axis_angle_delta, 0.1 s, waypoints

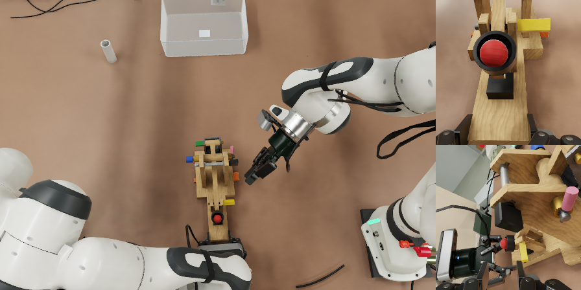R 111 -94 176, -56 66 -51, 67 -1 -74, 35. L -21 -5 20, 77 6 -64, 8 -100 0, 61. Camera -239 -15 1154, 42 1 -91, 0 -100 -1

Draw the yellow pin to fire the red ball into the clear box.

right position: -1.0 1.6 -4.2; rotation: -0.44 -0.32 -0.84 0.6; gripper: 3.6
left position: -0.2 -0.1 -0.1; rotation: -0.08 0.90 -0.44 1.2; gripper: 2.1
